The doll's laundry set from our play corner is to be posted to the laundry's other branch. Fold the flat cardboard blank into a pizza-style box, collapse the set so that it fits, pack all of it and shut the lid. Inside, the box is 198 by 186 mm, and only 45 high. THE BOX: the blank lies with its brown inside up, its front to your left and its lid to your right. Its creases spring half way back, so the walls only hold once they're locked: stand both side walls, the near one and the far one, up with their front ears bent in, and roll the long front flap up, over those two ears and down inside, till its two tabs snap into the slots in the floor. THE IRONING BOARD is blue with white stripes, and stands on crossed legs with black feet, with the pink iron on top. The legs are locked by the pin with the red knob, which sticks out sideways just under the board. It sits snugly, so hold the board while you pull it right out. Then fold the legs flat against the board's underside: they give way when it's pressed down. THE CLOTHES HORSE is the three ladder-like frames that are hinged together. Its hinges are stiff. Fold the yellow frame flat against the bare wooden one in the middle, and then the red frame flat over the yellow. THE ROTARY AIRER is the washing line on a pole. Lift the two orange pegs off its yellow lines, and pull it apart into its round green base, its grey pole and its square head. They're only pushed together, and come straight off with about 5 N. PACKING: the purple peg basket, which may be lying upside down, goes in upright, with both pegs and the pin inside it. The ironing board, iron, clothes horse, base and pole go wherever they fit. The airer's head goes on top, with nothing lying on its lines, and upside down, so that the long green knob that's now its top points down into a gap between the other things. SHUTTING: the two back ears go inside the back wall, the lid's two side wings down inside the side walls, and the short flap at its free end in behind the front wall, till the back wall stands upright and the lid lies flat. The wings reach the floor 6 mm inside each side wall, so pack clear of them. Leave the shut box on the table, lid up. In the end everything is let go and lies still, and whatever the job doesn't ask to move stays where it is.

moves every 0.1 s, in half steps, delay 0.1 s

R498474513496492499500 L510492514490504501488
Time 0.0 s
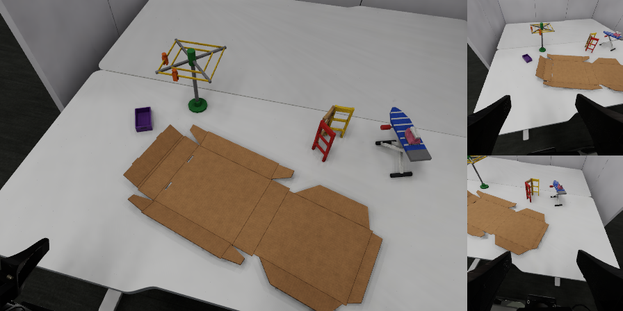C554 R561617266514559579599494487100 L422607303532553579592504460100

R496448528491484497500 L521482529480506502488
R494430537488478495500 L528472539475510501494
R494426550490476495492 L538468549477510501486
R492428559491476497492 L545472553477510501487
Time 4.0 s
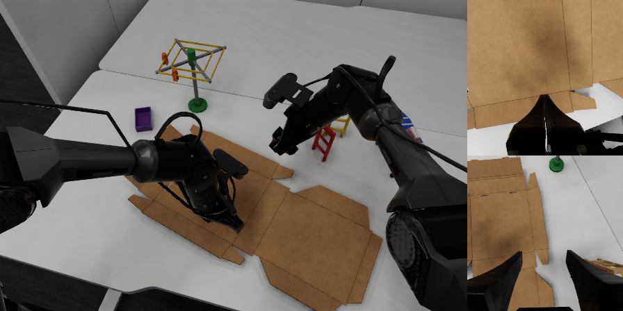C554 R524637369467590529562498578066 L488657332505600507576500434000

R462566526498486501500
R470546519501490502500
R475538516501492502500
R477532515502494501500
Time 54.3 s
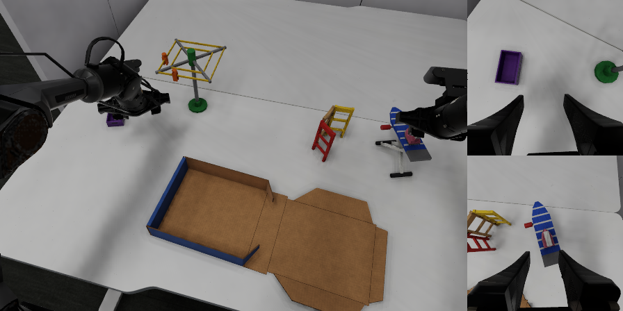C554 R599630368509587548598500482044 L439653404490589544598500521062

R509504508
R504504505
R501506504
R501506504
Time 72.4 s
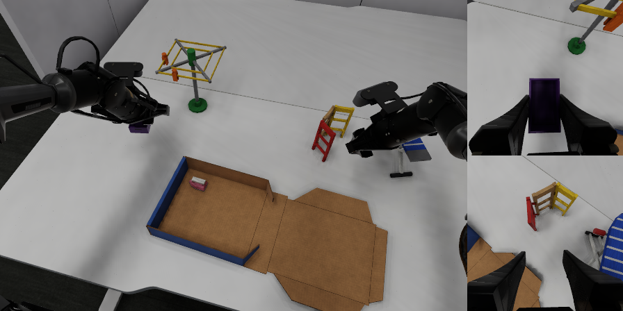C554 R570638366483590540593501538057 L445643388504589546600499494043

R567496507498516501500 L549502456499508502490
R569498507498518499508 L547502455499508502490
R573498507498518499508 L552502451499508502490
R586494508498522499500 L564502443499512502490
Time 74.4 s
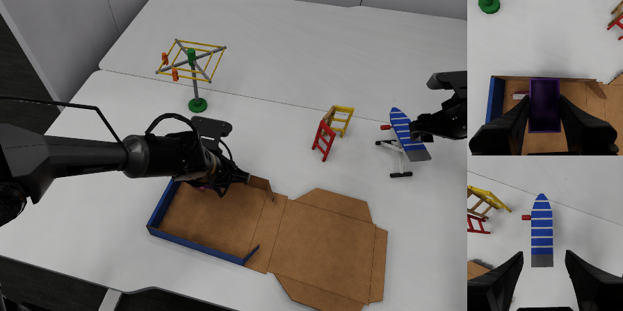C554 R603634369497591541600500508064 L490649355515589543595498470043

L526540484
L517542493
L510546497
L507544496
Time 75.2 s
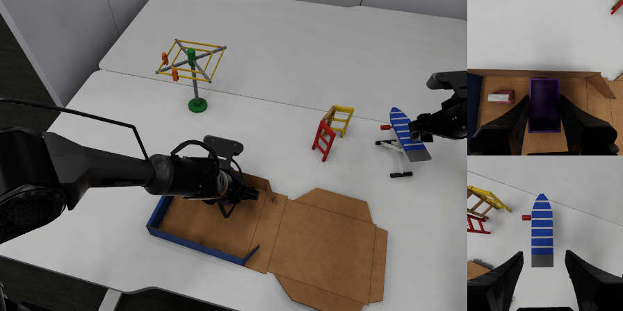C554 R603634369497591541600500508064 L495661352516589544595498469043

L496528493
L496528493
L496528493
L496524493
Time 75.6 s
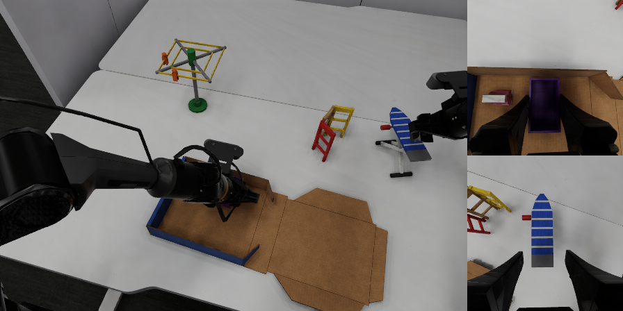C554 R603634369497591541600500508064 L495663352516589544595498469043

L496518493
L496512493
L496510493
L496510493
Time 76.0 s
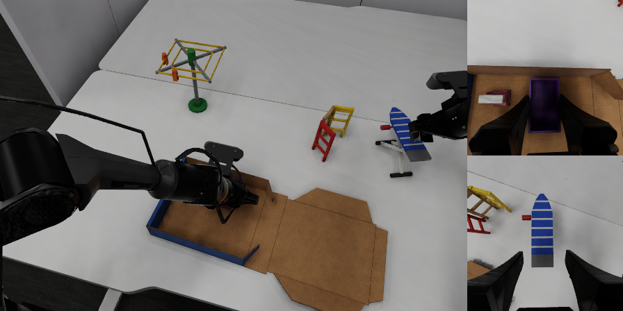C554 R603634369497591541600500508064 L495665352516589544595498469043

L496510495
L497506497
L498504499
hold
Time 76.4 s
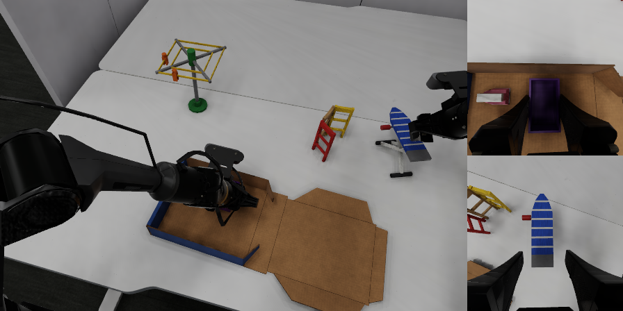C554 R603634369497591541600500508064 L495666351515589543595500468043

hold
hold
R496526514 L500500500500500500514
R492552528 L500500500500500500511
R493548525 L500500500500500500506
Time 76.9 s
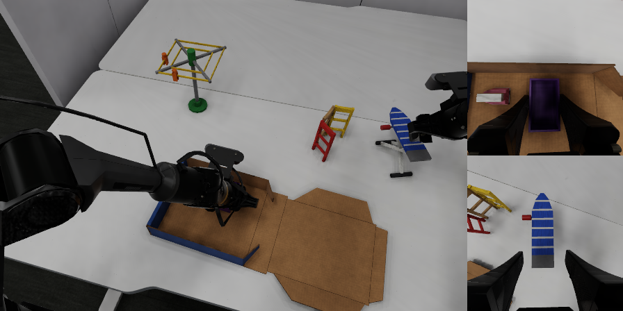C554 R602636369496591540600501508064 L495666351515589543595500468050

R497554530
R500556535
R503544530 L500474500
R502528522 L498452499
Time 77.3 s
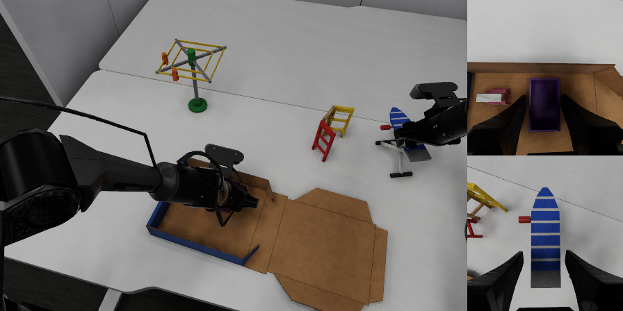C554 R601646373496592539600501509064 L495666351515589543595500467053

R505508515506500498500 L500450500
R506496513507500496500 L501446502
R505492509505500496500 L503450503
R504494507 L505450503
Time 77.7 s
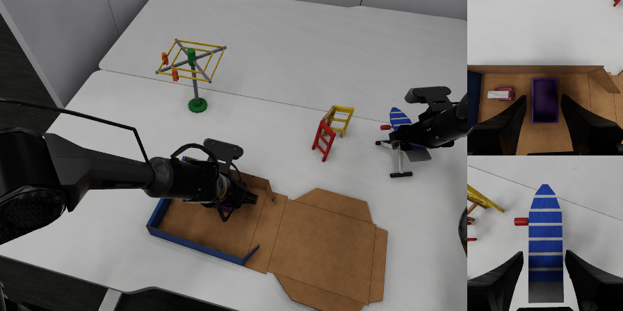C554 R601650375496592539600501509064 L494661351515589543594500467053

R504496505 L505452503
R504496505 L505458503
R504496505 L506462505
R503496503 L507464504
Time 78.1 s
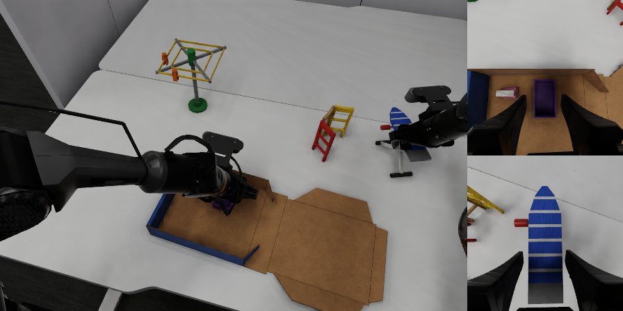C554 R601649375496592540600500509064 L494656350514589543594500467053

R501498502 L507464504
L505464503
L505470503
L507476502
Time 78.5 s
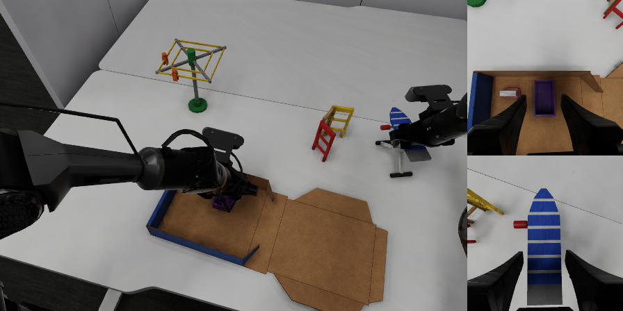C554 R601649376497591541600500508064 L494653351514589543594501467053

L507480504
L507482504
L507482504
L505482503
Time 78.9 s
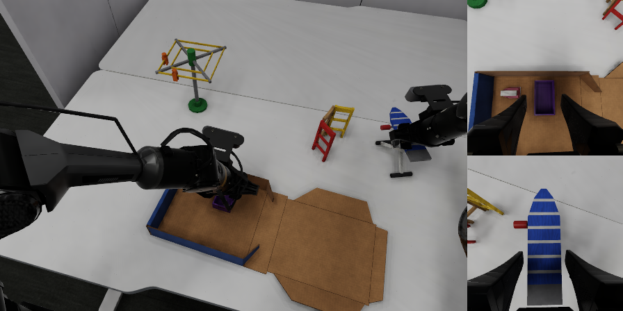C554 R601649376497591541600500508064 L494652351514589543594501467053

L505486503
L502490501
L502496501
hold
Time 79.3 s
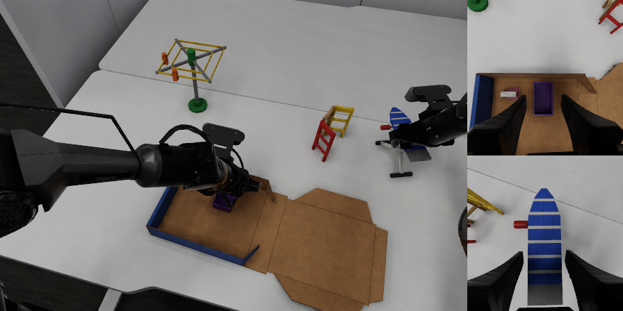C554 R601649376497591541600500508064 L495650351515589543595499468053

hold
hold
hold
R502498501500500500470 L501480489501516496500
R501498502500500500470 L504460478503532491500
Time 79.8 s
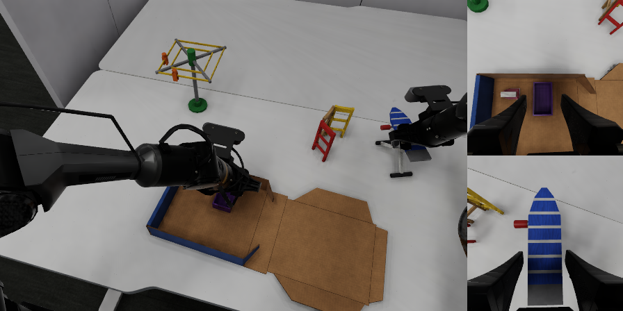C554 R601649376497591541600500508058 L495650351516589543594500467053

R500498500502500499483 L506448471504542486494
R500498500500500500489 L509446468506546484494
R500498500500500500489 L508446471507546483494
R502498499500500500489 L508446471507548483500
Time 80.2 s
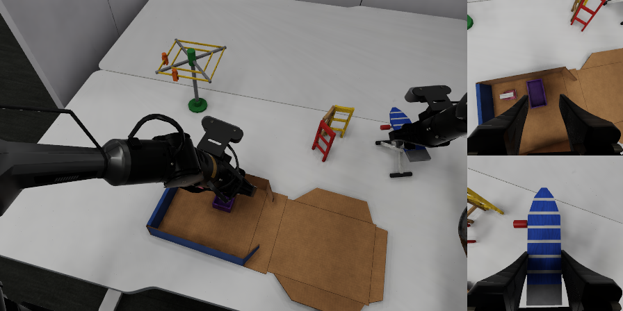C554 R601649376497591541600500508046 L496640346531586540584494446047

R499472498 L508444471507548483500
R494444495 L508444471507546483500
R476438482501500504490 L506444471507546483494
R457438469502500506490 L506444471507546483494
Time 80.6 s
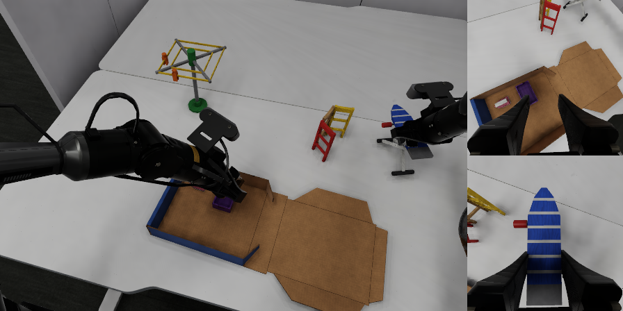C554 R601645375497591541600499509046 L498630340549582531565489425043

R439450458502498508490 L503450474506540486495
R430462454501498510490 L501460475505536488500
R429468459503500511490 L499468477502532491500
R429470459503500511490 L500468479502530491500
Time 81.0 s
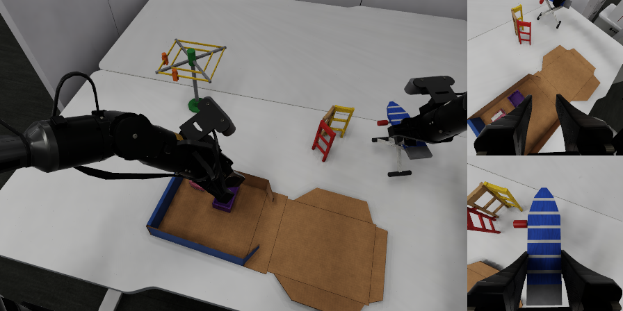C554 R594638369494591540599501511046 L499622336561576522547487413037

R427472457505500511490 L503466480503530491500
R429474457505500511490 L505462482505530488500
R427476457505500511490 L507472488503522491500
R427480457505502511490 L506482492502514493500
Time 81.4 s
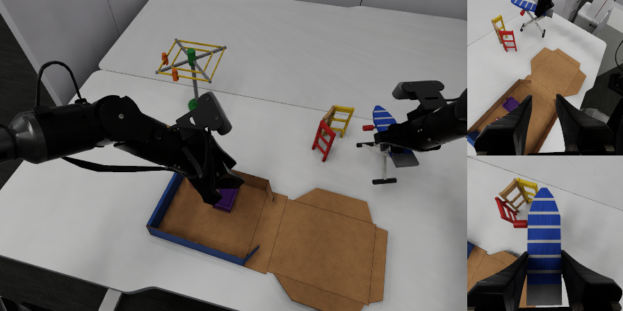C554 R582633361489591541599506512046 L500616332568573511530486405037

R427482457503502510490 L508490498501508496500
R426486455503502511490 L513502502
R426488455503500511490 L518514505499502498500
R428488455503500511490 L523524506
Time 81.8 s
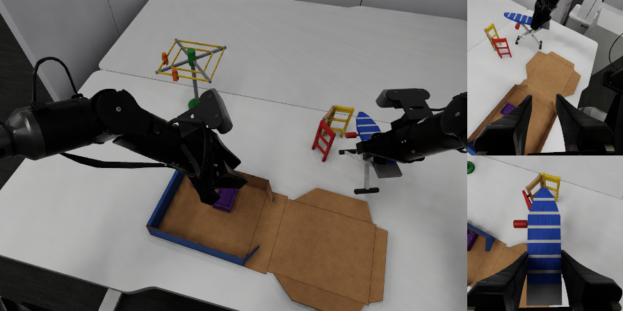C554 R569630352485590542599511513046 L501614330571570506522487403037

R428488455503500511490 L519522507
R426488453505502511490 L513514509
R426490453505502511490 L507508510
R426494453503502511490 L505506511
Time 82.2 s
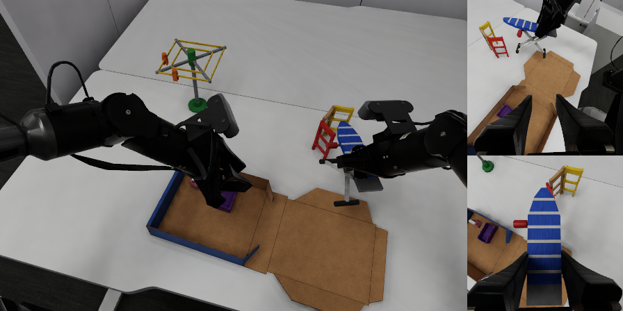C554 R557628344480588543598515515046 L503616330571570505520486403037

R428496455503502511490 L505506509
R428498455503502511490 L505506509
R428502455503502511490 L502506508
R427506453503502511490 L501504504
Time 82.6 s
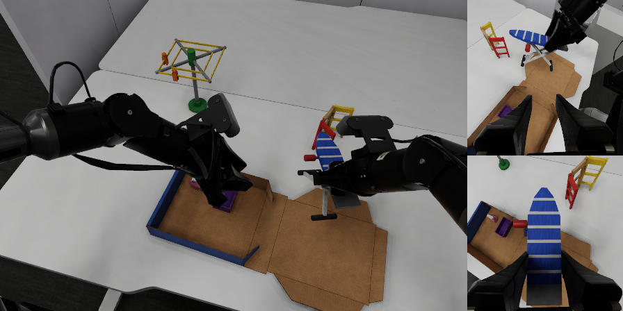C554 R546627336476587544597518516046 L504616331571570505521486403037

R433508457501502510490
R452506471500502508490
R462506476502502508490
R467506479504502505490
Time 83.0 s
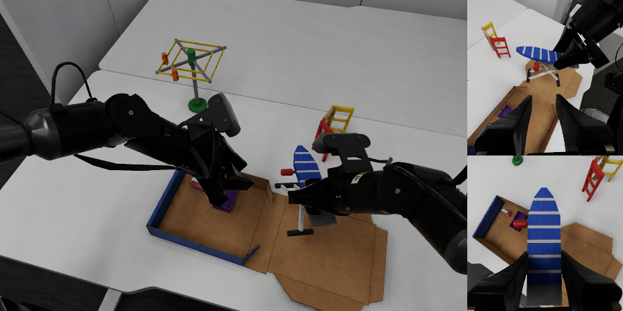C554 R534628328472585544596523517046 L504616331571570506522486403037

R469508480502502506490
R472506483502502506490
R478506488
R482504489
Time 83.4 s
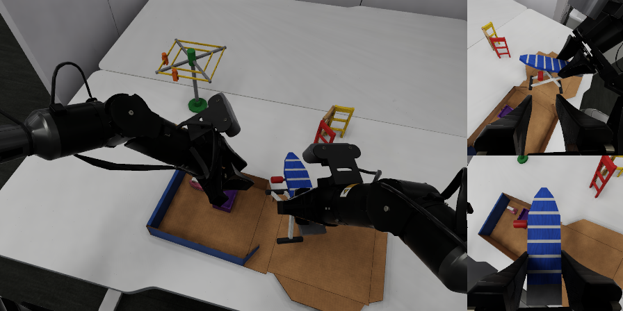C554 R529629325470584544595525517046 L504616331571570506522486403037

R484504490
R487504491501502504490
R487504491
R488504493
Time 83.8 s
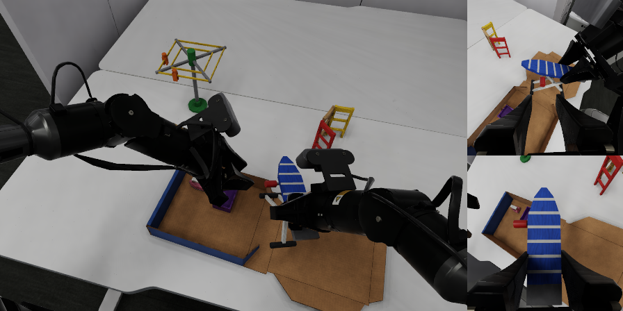C554 R526630323469584545595526517046 L504616331571570506522486403037

R490502495
R496502499
hold
hold
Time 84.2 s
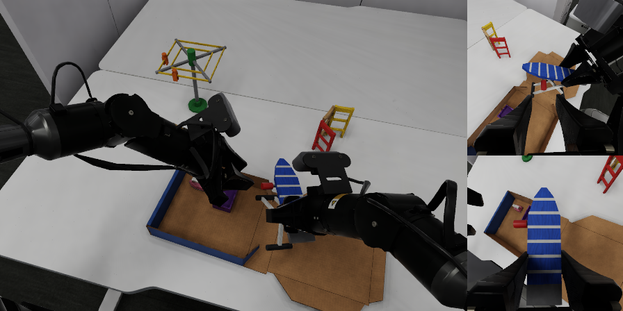C554 R525630322468584545595527517046 L504616331571570506522486403037

hold
L517516501496502499500
L528528504494504500500
L535532504491504498500
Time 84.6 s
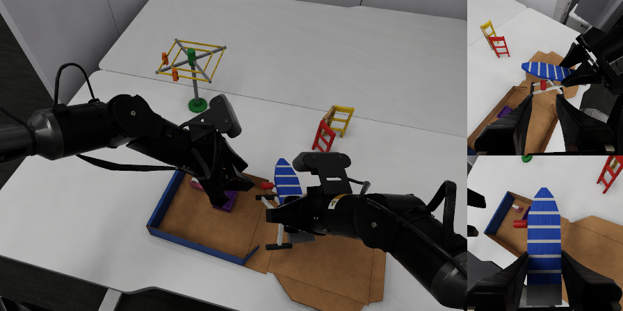C554 R525630322468583545595527516046 L505618331571570505521485404037

L533524505
L530516503
L526510505
L522508504
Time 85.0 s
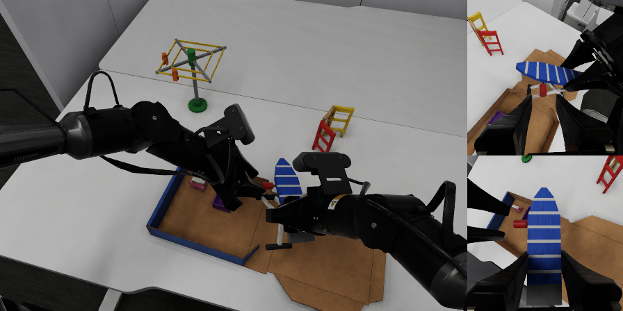C554 R525631322468583545595527516046 L510624332571570501520481404037

L518506505
L516506504
L514502504
L513502502
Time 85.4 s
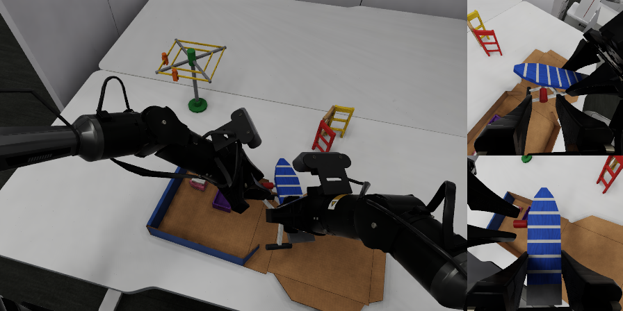C554 R525631322468583545595527516046 L512626332571570501520481404037

L513502502
L511500503
L507496504
L505494503
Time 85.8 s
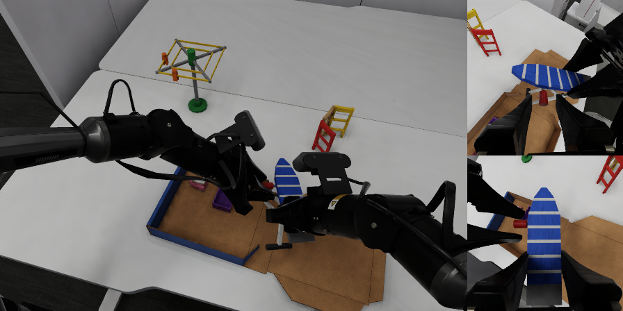C554 R525631322468583545595527516046 L513627332571570501520481404037

L505492503
L505494503502502499464
L505494503502502499464
L502496499500500500480
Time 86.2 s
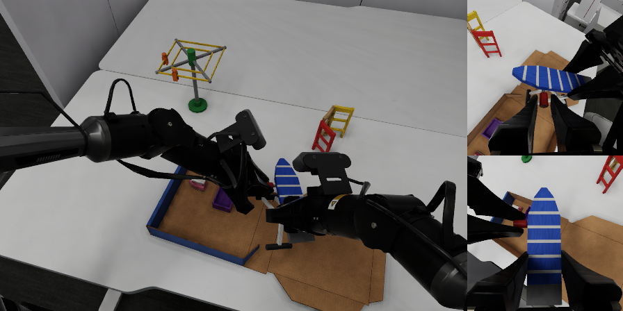C554 R525631322468583545595527516046 L514627332571570501520481404021

L499498498500500500490
L499498498500502500490
L499498498500502500490
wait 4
R504502499
R506504500 L498500499
R508506500499500498490 L496498499
R508506500 L496500499499502502490
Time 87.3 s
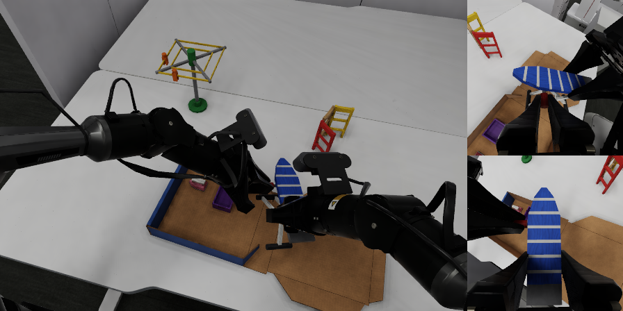C554 R525630322468583546595527516046 L514627332571570501520482404012

R510508499498504499490 L493500498
R513508500496506501490 L493500498499500498490
R515510500498506499490 L493500496498500501490
R517512501 L493502496497502503490
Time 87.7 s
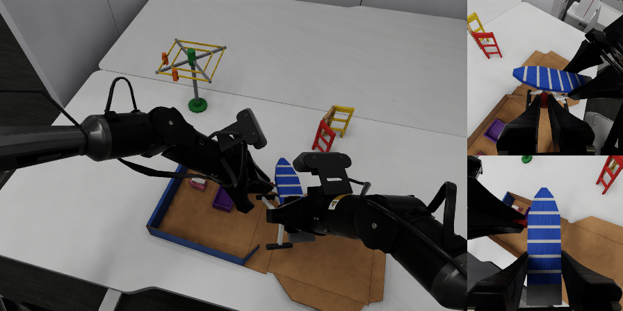C554 R525630322468583546595527517046 L514627332571570501519482403012

R517512501496506499490 L488500495496500501490
R520512503496508501490 L486500494498500499490
R521512502496506499490 L481498493
R521512502 L477496492
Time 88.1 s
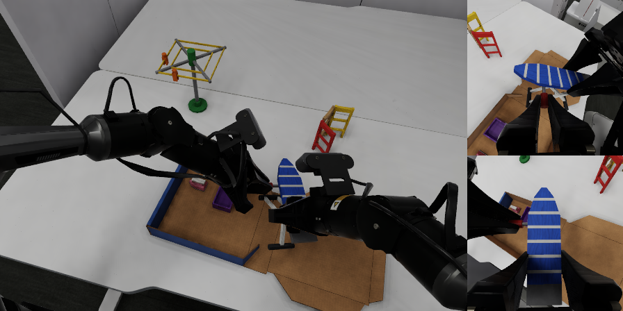C554 R526631322469583546595527515046 L513627332571570501519482403012

R518512503 L479496492498500501490
R517512501 L479496492
R515512500 L476500490
R512512498 L475502493
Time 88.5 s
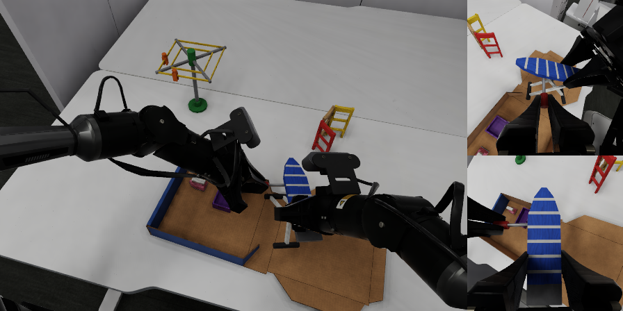C554 R529631323471583547596526513046 L511625332572570501519482403012

R508510500 L479504494
R504510499 L484506496
R504510499 L488508495
R501510498 L489508497
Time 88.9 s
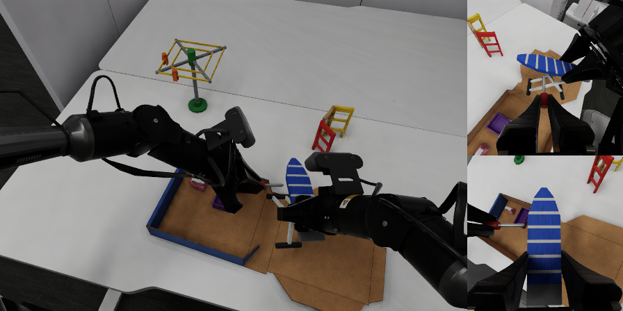C554 R530632323471583547596526513046 L510624331572570501519482403012

R501508498 L489506497
R501508498 L491506497
R501506498 L493506496
R501504498 L495504497
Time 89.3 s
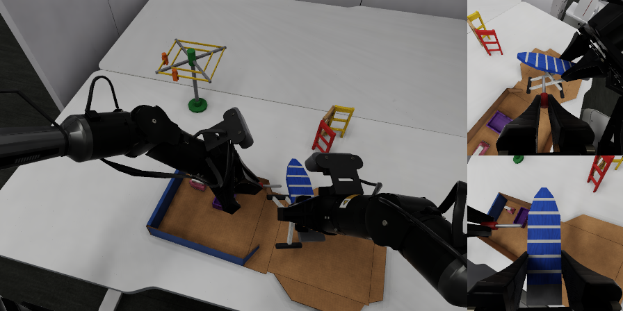C554 R530632323471584546596527513046 L509625331571570501519482403012

hold
hold
hold
hold
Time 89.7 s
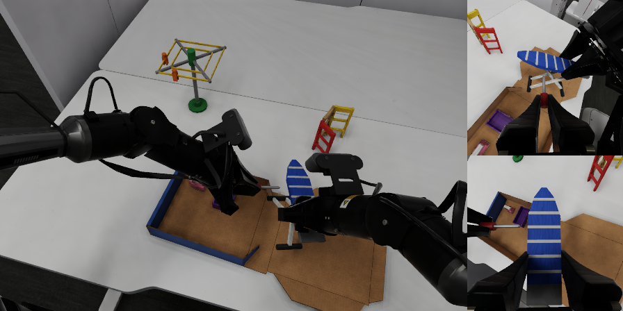C554 R530633323471584545596527513046 L508625331571571501519482403012

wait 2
L497508505495494510490
L493518511491488519490
L490524516487480527490
L489528518488478531490
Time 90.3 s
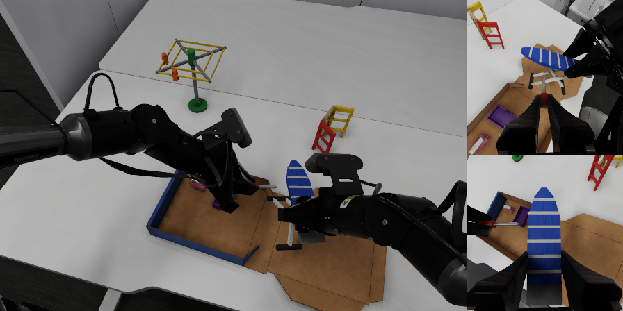C554 R530633323471584545596527513046 L507626332567574501524480405012

L490532516490474530490
L490532516495474531490
L492532515498472530490
L493530519502470529490
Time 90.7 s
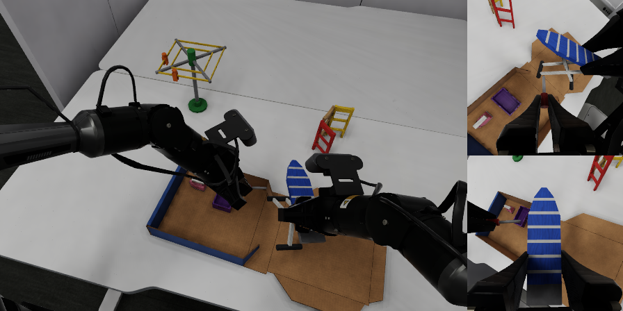C554 R530633323471584545596527513046 L504631334553585505541480411012

L492528521504468528490
L492528521508466527490
L492528521512466526490
L494526521515466523490
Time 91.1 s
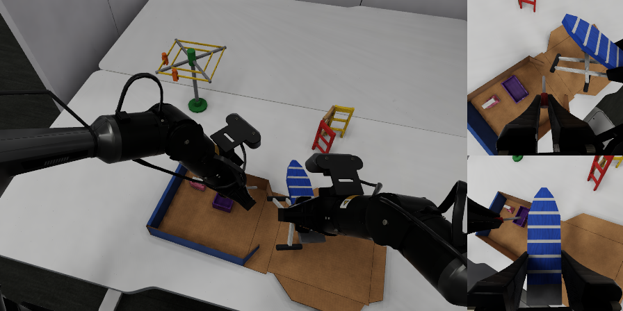C554 R530633323471584545596527513046 L502635336537592514559489420012

L494526523518466520490
L495524525522466517490
R500492515499514496490 L497524524525466515490
R502484529495528491490 L497522524527466513490
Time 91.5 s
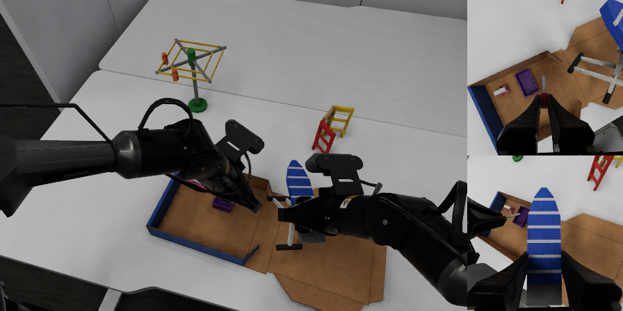C554 R530633323471584545596527512046 L499640339521594528574504432012

R506476540494540487490 L497522524530468510490
R507472544494544487490 L497522524533470507490
R507472544494546487490 L496524522535474504490
R506472542494548487490 L491528519534476502490
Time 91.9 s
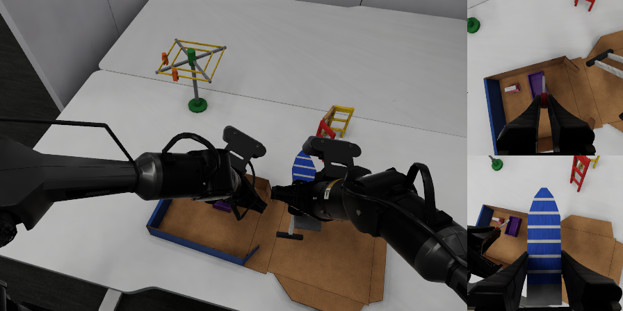C554 R531630329486588546598520491046 L498643342509589546584517449012

R506470542494548485490 L491532517535480500490
R508470541494548485490 L493534517537482497490
R509472537494542487490 L498540513530488497490
R507476529495536489490 L501540510522492498490
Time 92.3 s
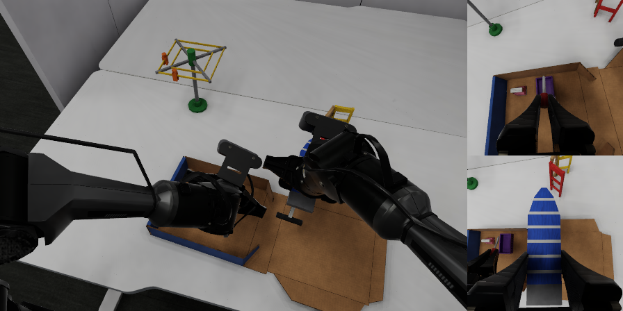C554 R532627335505591542593511465046 L496648344503579562590525464012

R505480524497530490490 L502538508516496497490
R503484518498522492490 L503530503510500499490
R505484515500518494490 L504526501506502500490
R504484513500516494490 L508524498
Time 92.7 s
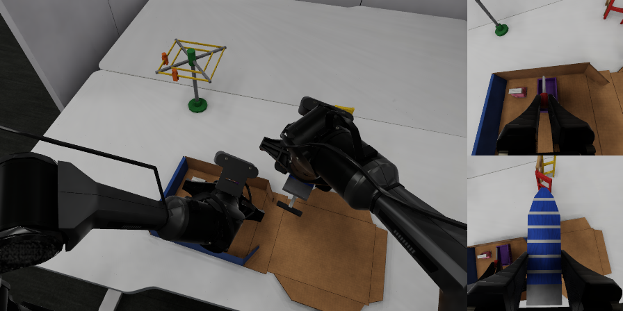C554 R533625339516591537587505451046 L494653346501574568592527470012

R502482514500516494490 L510524497
R502482514500516494490 L511526497
R504484513500516494490 L511526495
R504484513500516494490 L511526495502506499490
